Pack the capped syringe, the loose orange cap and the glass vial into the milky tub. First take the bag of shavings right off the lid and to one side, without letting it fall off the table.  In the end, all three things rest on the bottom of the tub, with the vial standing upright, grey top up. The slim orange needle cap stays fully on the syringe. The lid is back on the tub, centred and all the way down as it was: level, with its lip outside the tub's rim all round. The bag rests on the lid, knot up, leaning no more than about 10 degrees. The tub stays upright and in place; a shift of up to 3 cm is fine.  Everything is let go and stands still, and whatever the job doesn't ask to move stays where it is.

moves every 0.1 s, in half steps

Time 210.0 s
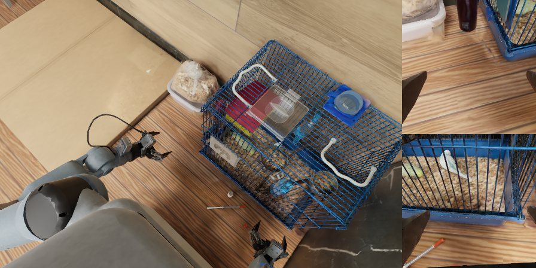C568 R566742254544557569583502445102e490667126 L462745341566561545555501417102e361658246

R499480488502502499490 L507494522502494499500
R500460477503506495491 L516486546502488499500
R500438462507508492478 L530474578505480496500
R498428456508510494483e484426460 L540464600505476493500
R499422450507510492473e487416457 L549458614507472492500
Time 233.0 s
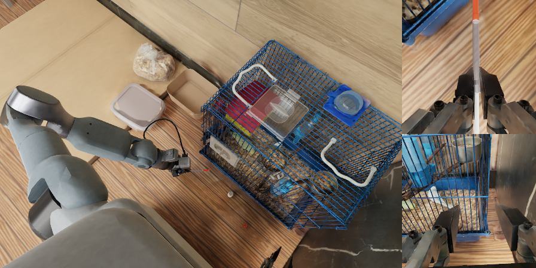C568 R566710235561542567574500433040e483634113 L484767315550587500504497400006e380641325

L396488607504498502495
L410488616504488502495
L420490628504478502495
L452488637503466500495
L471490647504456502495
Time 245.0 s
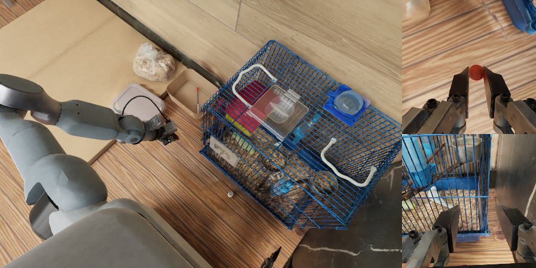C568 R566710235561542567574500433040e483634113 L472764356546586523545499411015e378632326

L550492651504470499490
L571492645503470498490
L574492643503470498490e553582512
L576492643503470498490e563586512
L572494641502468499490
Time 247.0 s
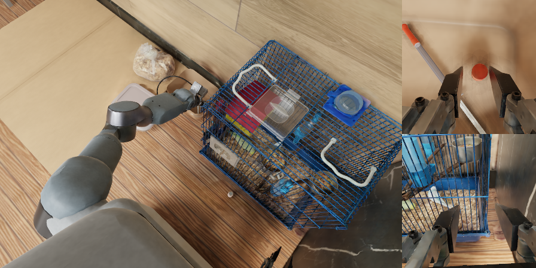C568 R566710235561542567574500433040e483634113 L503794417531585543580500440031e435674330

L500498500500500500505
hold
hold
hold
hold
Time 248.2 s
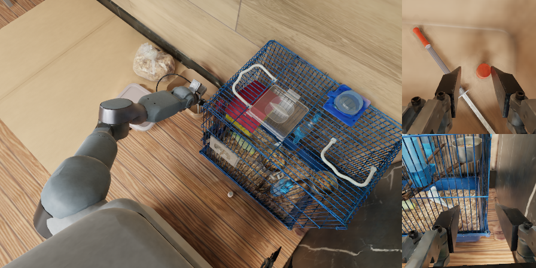C568 R566710235561542567574500433040e483634113 L501788417530585543581501441033e427671331

L501422482
L499404470
L494390464
L477408434499510498500
L466434405497516500500
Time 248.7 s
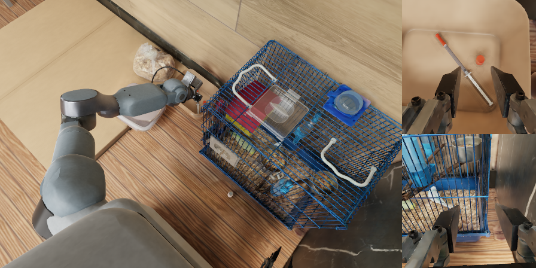C568 R566710235561542567574500433040e483634113 L495766408531585542579501439033e405659332

L448474375494518502505
L445490365494520502505
L440500359495520504507
L438502358495520504505
L441504356495520504506
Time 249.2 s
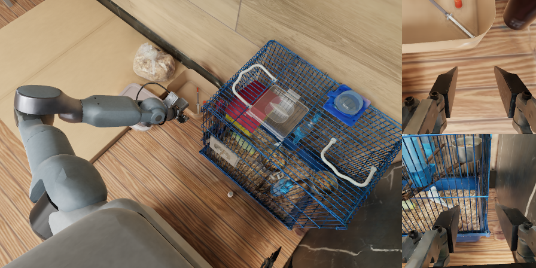C568 R566710235561542567574500433040e483634113 L479763378534587535569501428041e384645327

L439504357494520505500
L457506351492518503505
L473506349494516502500e472476481
L509508346496510501500e485514481
L533508350496506501500
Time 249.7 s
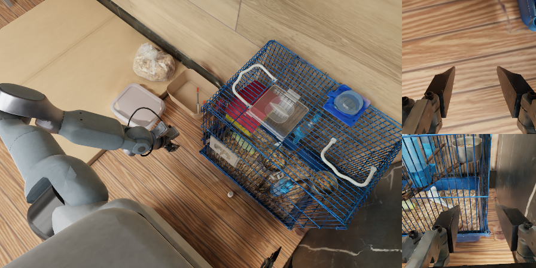C568 R566710235561542567574500433040e483634113 L472764343535590528560502420046e377639323

L572508362496502498500
L588512373496498498500
L607514383498494497500
L611514395499492496500
L616514399499492496500e569640436
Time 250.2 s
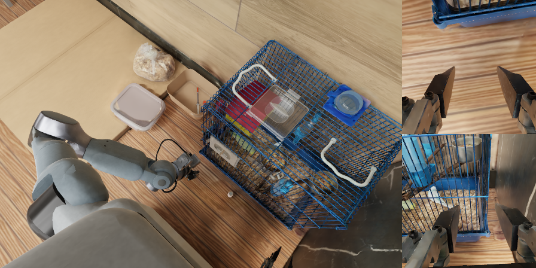C568 R566710235561542567574500433040e483634113 L495767315534589529564501423046e388666316

L611516405500492497500e579634423
L609518405499490498500
L608518408499490498500
L602516416499492498500
L591516424502494499500
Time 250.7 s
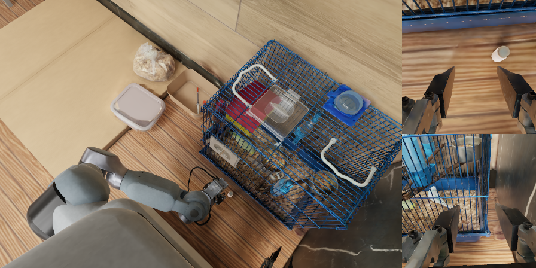C568 R566710235561542567574500433040e483634113 L520771294533589531569500428046e409692299

L563514448502494499500e561544435
L545512460e540530444
L516510485
L505504496
hold
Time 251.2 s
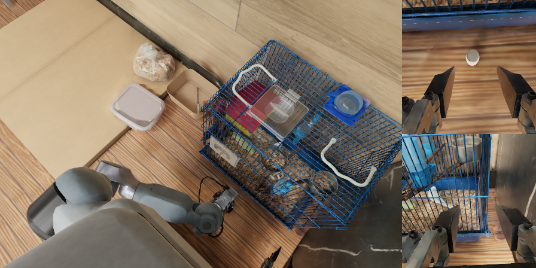C568 R566710235561542567574500433040e483634113 L529772286533588533571500429046e419698289

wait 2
L505520509
L511538514
L514554522
L517560522
L512552519
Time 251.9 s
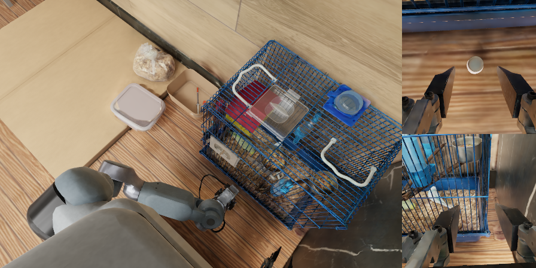C568 R566710235561542567574500433040e483634113 L532782289533588533571499429046e421699290

L507542512
L508532507
L508530507
L507518502500500500460
L504506499500500500460
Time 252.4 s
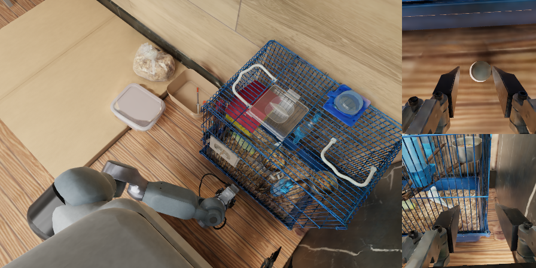C568 R566710235561542567574500433040e483634113 L533790291532589533571500430029e424699290

L503500498500500500465
L503498498500500500480
L503498498500500500480
L503498498500500500480
hold
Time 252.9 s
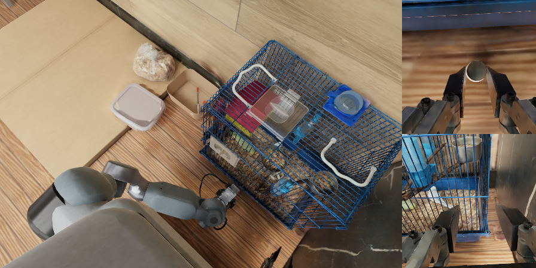C568 R566710235561542567574500433040e483634113 L533790291532589533571500430022e425699289

hold
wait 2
L497476500
L492452499
L472438497
L449438494
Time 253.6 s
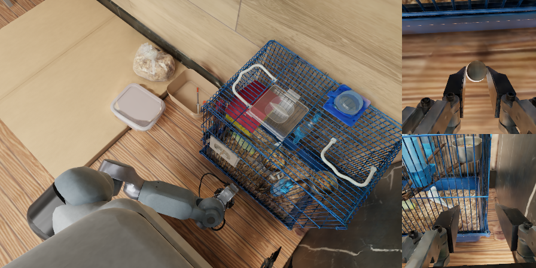C568 R566710235561542567574500433040e483634113 L529781291532589534571501430022e419697291

L415440498
L396438503
L386450539499496498490e380446515
L394456565499492498490e385436519
L396462594502490499490
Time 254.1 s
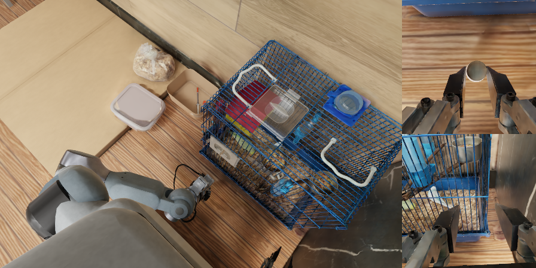C568 R566710235561542567574500433040e483634113 L503770300531589534573500432022e394685297

L401466600500490497490
L400468606502490499490
L401468608503492500490
L407468611502492499490e433392535
L409470617503490500490e443390532
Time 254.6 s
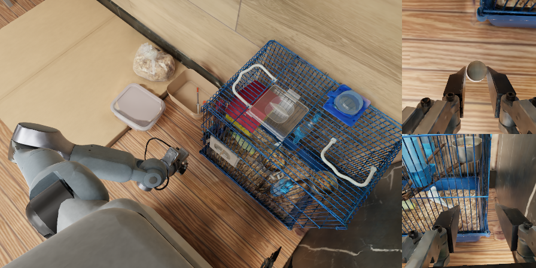C568 R566710235561542567574500433040e483634113 L479763326529589536578499438022e375659309

L422474627501488502490
L435476635503490500490
L456478649506490501490
L469484651504490502490
L496486658503490500490
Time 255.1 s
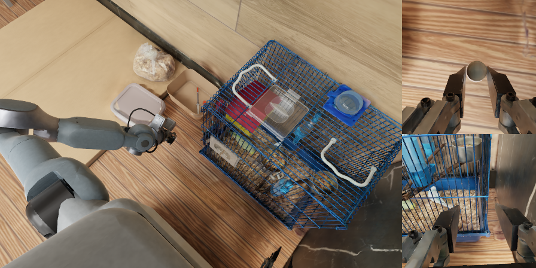C568 R566710235561542567574500433040e483634113 L467759358525589538583500445022e373644316

L506490663503490500490
L523492660503490498490e536566504
L528494659503488500490e553572512
L532494655502488499490
L532492658503490498490
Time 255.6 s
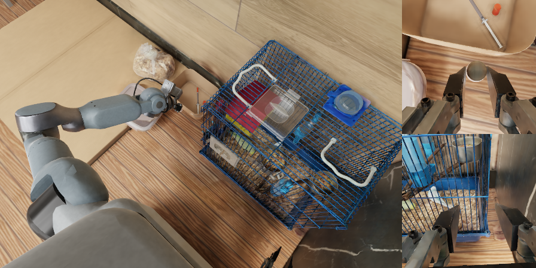C568 R566710235561542567574500433040e483634113 L474758395523589540587500450022e385658320

L527498651503488500490
L525502646501488502490
L522528612500492500490e587510549
L511552585500492500490e578502541
L497582545
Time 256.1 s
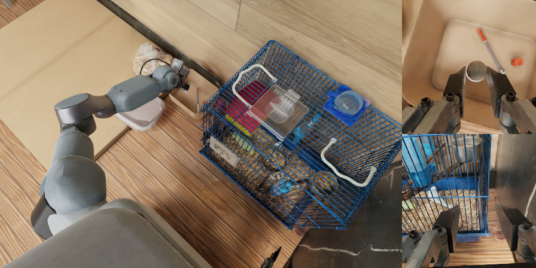C568 R566710235561542567574500433040e483634113 L480763421521588542590500456022e404664329

L498596520
L492594506
L491584507
L492560509
L491542505
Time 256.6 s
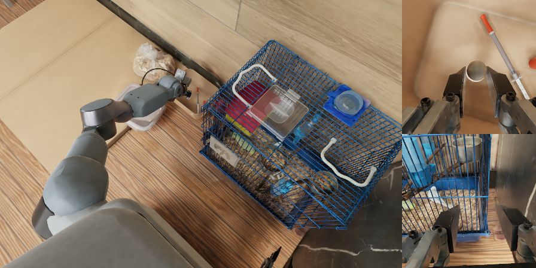C568 R566710235561542567574500433040e483634113 L481784424520589542590500456022e419671329

L492530506e522500506
L495528504e521498507
L496516501
L496506501
hold
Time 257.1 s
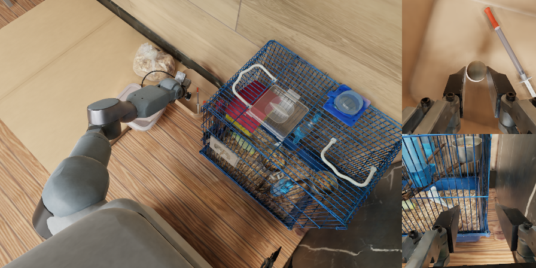C568 R566710235561542567574500433040e483634113 L481788424520589542590500457022e423671330

hold
hold
hold
L500500500502500499522
L500500500502500499522
L499500498500500500518
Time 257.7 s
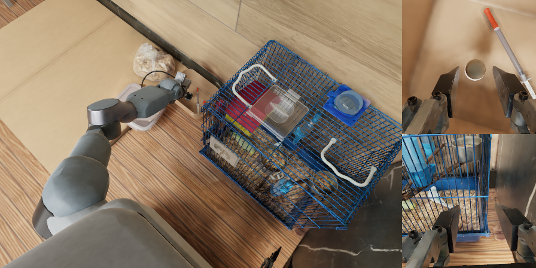C568 R566710235561542567574500433040e483634113 L481789424520588542590500457039e422671330

L498500501500500500506
hold
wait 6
L496476498
L493454495
L494436492
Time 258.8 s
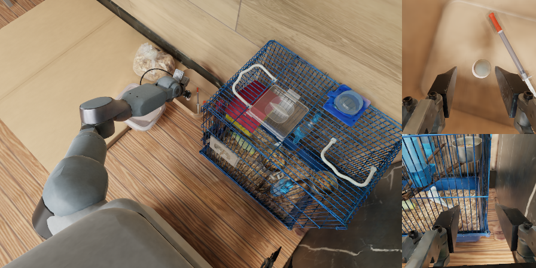C568 R566710235561542567574500433040e483634113 L478783424519588543591501457042e416669330

L499430483
L489418466503504500500
L474410454507506505500
L456436425519516518500e398440486
L446464402532526528500e407442479
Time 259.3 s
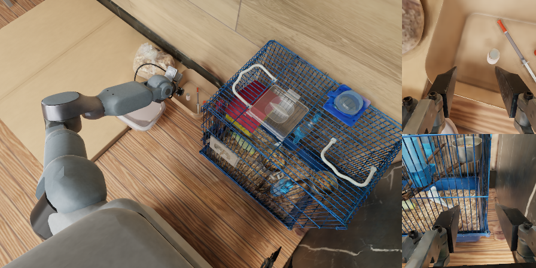C568 R566710235561542567574500433040e483634113 L470764419515585550589510456042e396659329

L433498372537532537506
L430508365539532540506
L428510366539532540507
L425512368539532540500
L419512370540530542505
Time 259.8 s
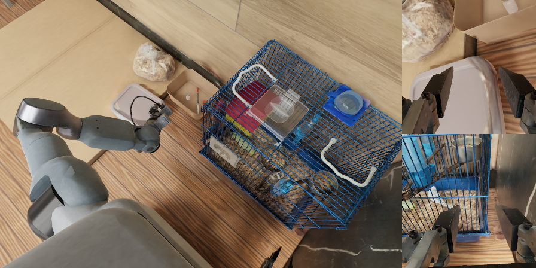C568 R566710235561542567574500433040e483634113 L449760389505559581559564451050e382653321

L415514371540528542500e475532451
L414516374539528540505e477546442
L406518376539526543500
L402526401538524542505
L407536420535524539500
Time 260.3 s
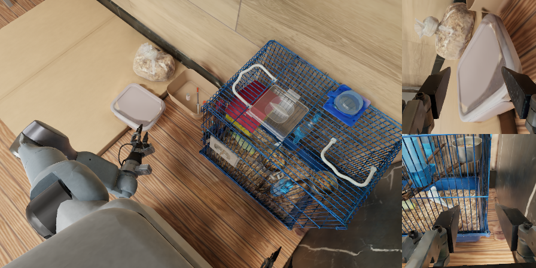C568 R566710235561542567574500433040e483634113 L429762363512526596522593472057e378664308

L406548461533520533500e493558419
L408562486528516529500e499564412
L404564514524508524500
L417562527520510520500
L441548528515508516500
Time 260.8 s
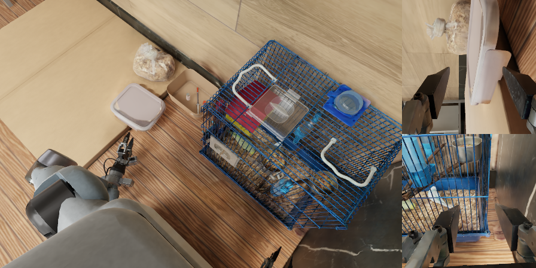C568 R566710235561542567574500433040e483634113 L412775361521510597502599490058e382678293

L455536520511504514500e534546453
L479516512505502506500e516526465
L481504505
L493498501
hold
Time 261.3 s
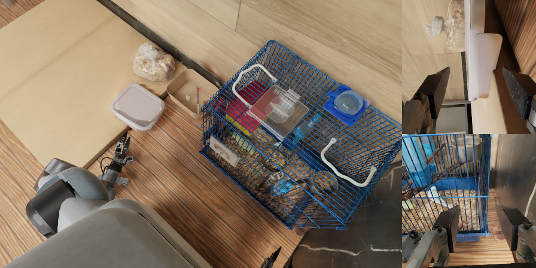C568 R566710235561542567574500433040e483634113 L407779364522507597496600494058e387684287

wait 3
L504510515503500500500
L508520529
L513522546
L513516553502500503500
L510508545
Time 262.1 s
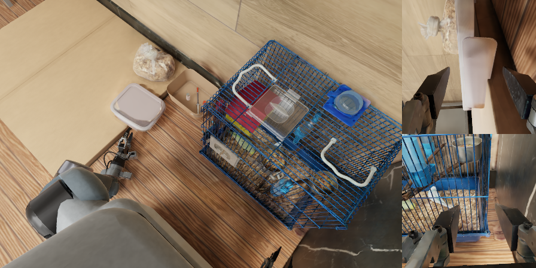C568 R566710235561542567574500433040e483634113 L408783372522505597496600495058e394689287

L509504534e515510496
L508502527e506506495
L498500527
L500500516500498500460
L502500506500500500460
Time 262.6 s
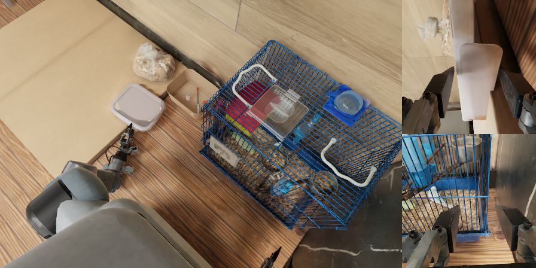C568 R566710235561542567574500433040e483634113 L410784378522505597495600496044e397691287

L502500499500500500460
L502500499500500500462
L500500500500500500462
L500500500500500500462
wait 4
L500476500
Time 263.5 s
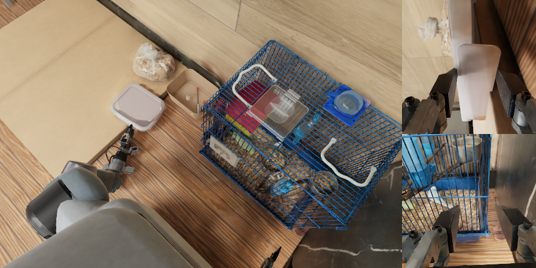C568 R566710235561542567574500433040e483634113 L410783378522506597495600495040e395690288

L502452499502500499490
L520440487503502495490
L545444470505504493490
L575448446505506493490e456474479
L591444434508506497490e460480465
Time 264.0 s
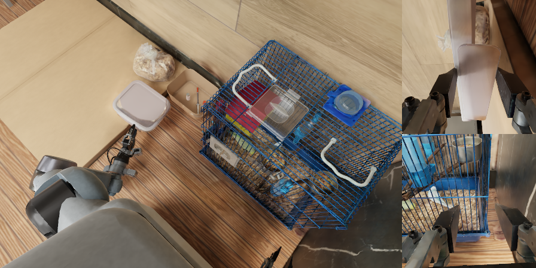C568 R566710235561542567574500433040e483634113 L419770371526501597495600500040e383681289

L602442443506504495490
L617446454506506495490
L627460497506506495490
L629476531505504496490e533530490
L626488564503504498490e549540495
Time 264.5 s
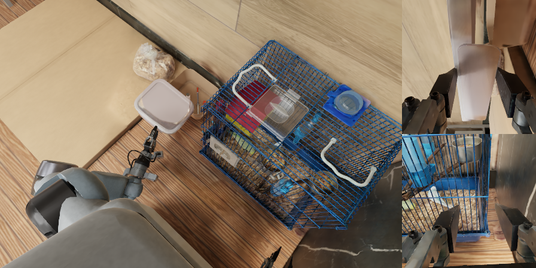C568 R566710235561542567574500433040e483634113 L449762368531497595496600504040e385683287

L608496580
L600498589503500500490
L604498584504502499490
L589504575
L575508571
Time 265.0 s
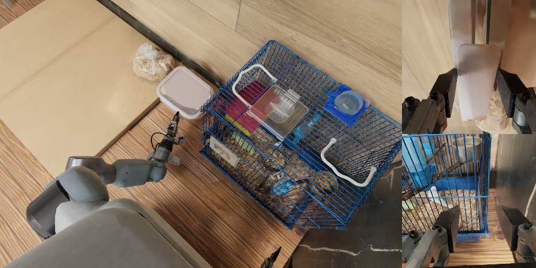C568 R566710235561542567574500433040e483634113 L473763387531496595497600505040e402691292

L553506558e558520513
L540504545e546514507
L514504525
L503498510
hold
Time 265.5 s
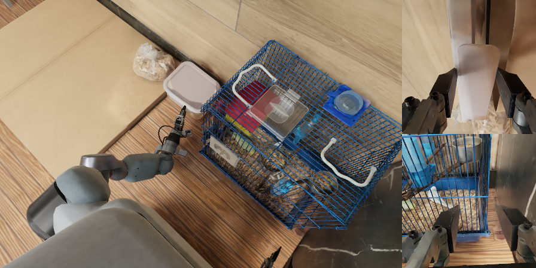C568 R566710235561542567574500433040e483634113 L480764394531496595497600506040e410694294

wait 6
L501506502
L501512502
L498516501
L498510501
L498512501
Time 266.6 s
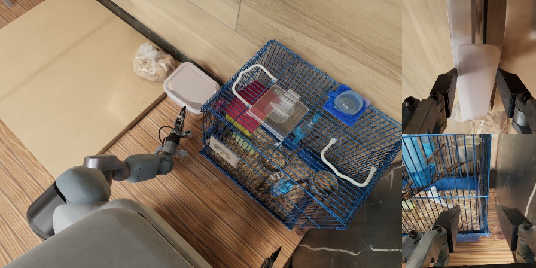C568 R566710235561542567574500433040e483634113 L479766394531495595497600506040e413695294

L501514502
L503516500
L503512500
L501512502
L502512503
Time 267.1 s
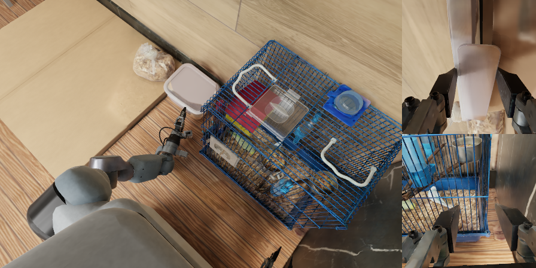C568 R566710235561542567574500433040e483634113 L479769395531495595497600506040e417696294

L504514505
L505510503
L507508505500498503490
L508510507
L509512508
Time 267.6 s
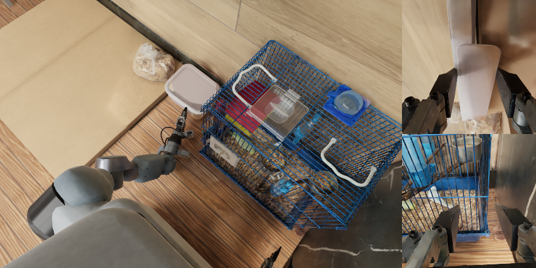C568 R566710235561542567574500433040e483634113 L481772396530496595496600506040e422697294

L507508505
L502508503
L504512502498502501490
L504516502497502502490
L501512502
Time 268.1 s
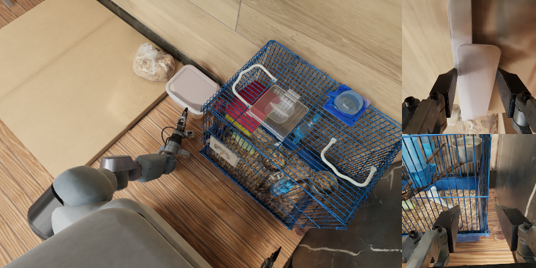C568 R566710235561542567574500433040e483634113 L481774397531497595495600505040e425698294

L498510504497500502490
L495510507
L493506508
L490504510497500502490
L492504509
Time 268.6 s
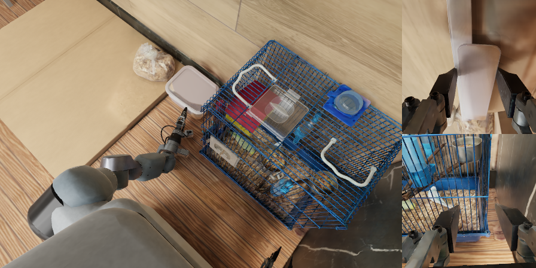C568 R566710235561542567574500433040e483634113 L480776398531500595494600502040e425697295

L492502509497500500490
L494510505490500497490
L496514501485500497490
L497508500490500497490
L499504498496500498520
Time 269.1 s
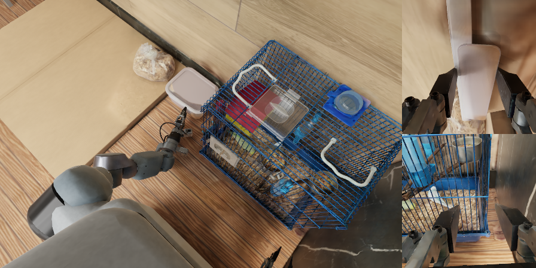C568 R566710235561542567574500433040e483634113 L479778399531506595496600495040e420696296

L499504498500500500520
L497502500500500500517
L497504500498500501506
hold
hold
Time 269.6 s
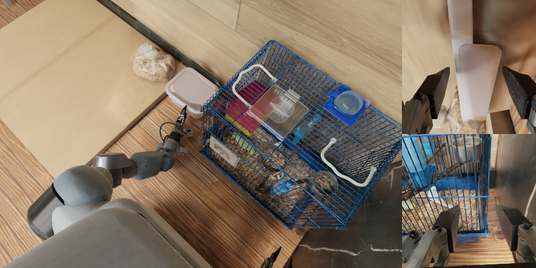C568 R566710235561542567574500433040e483634113 L479778399532506595496600495058e419696295

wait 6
L493496478
L484494454
L467486442497498492500
L456474443493494485500
L432454487487488470508
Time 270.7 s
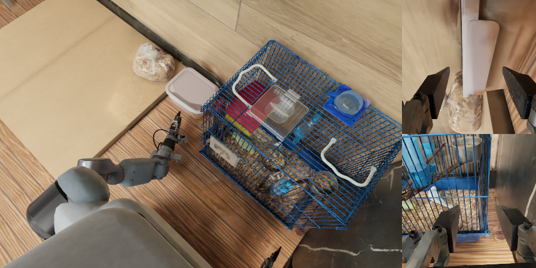C568 R566710235561542567574500433040e483634113 L470775389529508595503600491059e406693291

L418442528481484456508
L405428557479480450512
L403426558477478447508
L416428561478478446512
L425428569478480446508
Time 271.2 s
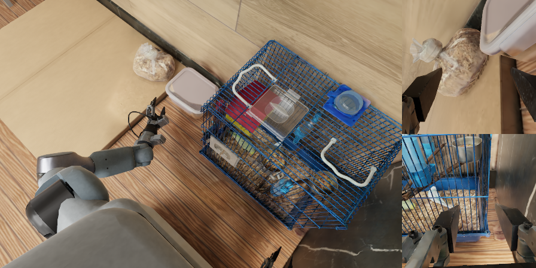C568 R566710235561542567574500433040e483634113 L446761402516520597548584475075e385681292

L439434581477480444515
L447434587478478446512e468470497
L465438596478478446519e487488500
L470442602478476446513
L477442610481476446510
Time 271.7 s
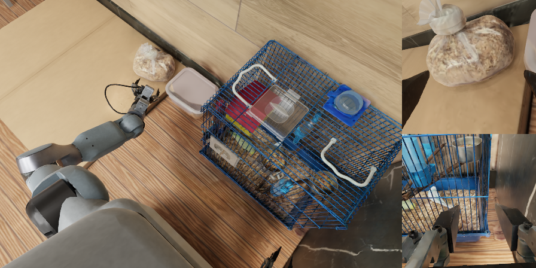C568 R566710235561542567574500433040e483634113 L435750424510537592586543473099e379675294

L483444615481476446500
L481450609479478450500
L480450604481478454500
L483460579489482466500
L488472555492488476500
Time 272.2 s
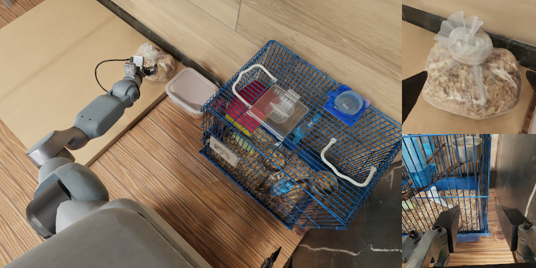C568 R566710235561542567574500433040e483634113 L432740446512548587599503485101e386676303

L493490526494494489500
L493492513
L497498502
hold
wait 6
L502510519
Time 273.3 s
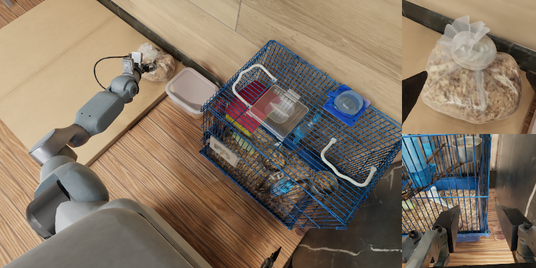C568 R566710235561542567574500433040e483634113 L431740449512549586599500487101e388676305

L504520538
L507534561
L507544573
L505544572
L502540564
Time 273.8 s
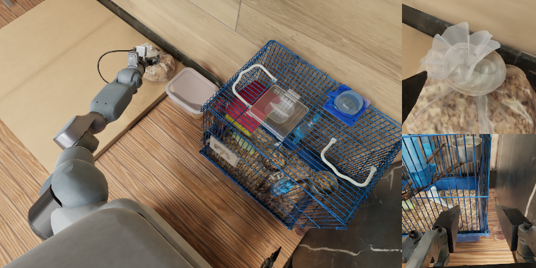C568 R566710235561542567574500433040e483634113 L434747465512548587599500486101e403677317

L500534548
L498526537
L496516518499498498460
L498506507499500498460
L499504498500500500460
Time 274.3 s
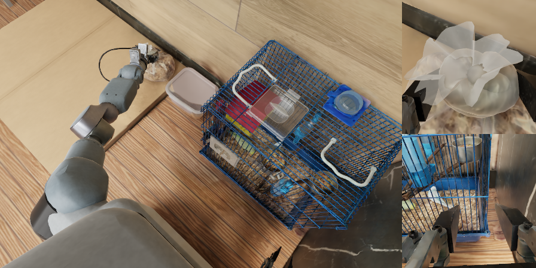C568 R566710235561542567574500433040e483634113 L433751471512549586599500487066e414675325

L502502499500500500460
L503500500500500500460
L500500500500500500460
L500502500500500500460
L500502500500500500460
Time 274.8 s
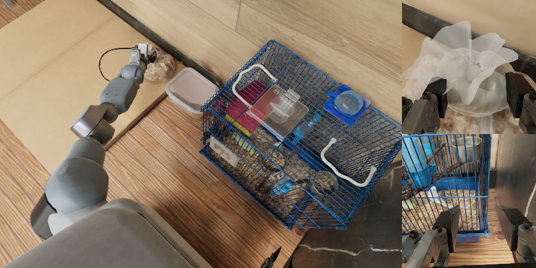C568 R566710235561542567574500433040e483634113 L434751471512549587599500487048e414675325

L500500500500500500460
L500500500500500500460
L500500500
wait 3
L499476498
L499450498
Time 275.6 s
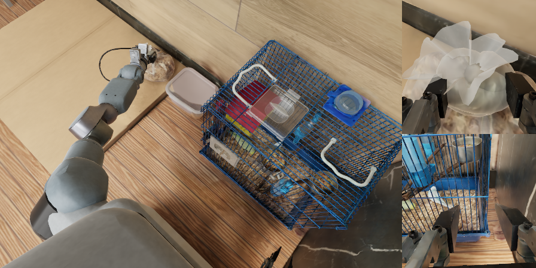C568 R566710235561542567574500433040e483634113 L433751470511550586599500487048e412675324

L501416502
L503388508
L518384501504504499490
L530392489504506499490
L566428461504510499490
